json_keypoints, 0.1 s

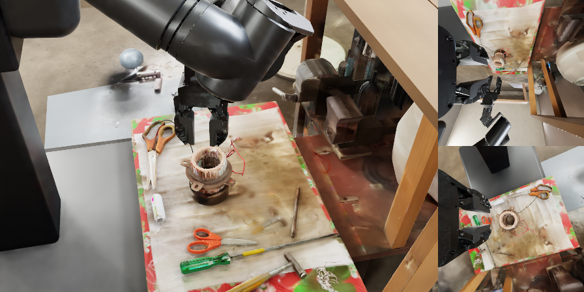R 226 -79 209, 0 1 -100, 95 -30 0, 34. L 296 173 324, 0 -84 -54, 0 -54 84, 41. Camera 102 -855 923, 15 72 -68, 98 -20 0
{"right": {"points": [226.1, -79.6, 329.2, 200.8, -70.5, 209.2, 251.8, -86.8, 209.1]}, "left": {"points": [295.5, 273.5, 389.0, 295.8, 156.1, 349.5, 295.8, 189.2, 298.3]}}

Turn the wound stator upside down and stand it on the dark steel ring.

{"done": true}
